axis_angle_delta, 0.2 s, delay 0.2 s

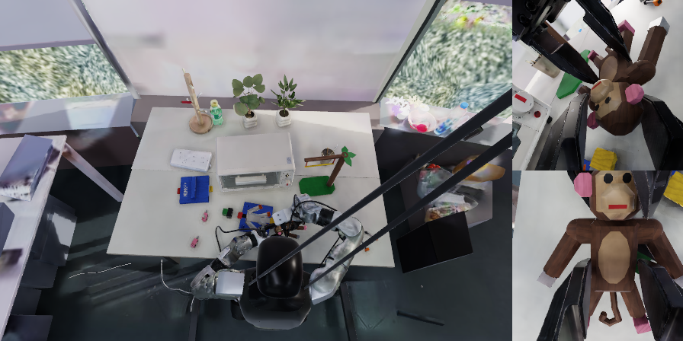R 246 -65 75, -18 15 -97, 93 35 -11, 32. L 227 -19 71, 48 -86 -18, -72 -27 -65, 32. Camera -84 47 1137, 47 3 -88, 5 -100 -1

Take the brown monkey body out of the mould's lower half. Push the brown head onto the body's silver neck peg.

right position: -0.1 0.3 0.1; rotation: 0.58 0.31 0.75 0.9; gripper: 0.0
left position: -0.1 -0.1 0.0; rotation: -1.00 -0.02 -0.04 0.5; gripper: 4.4
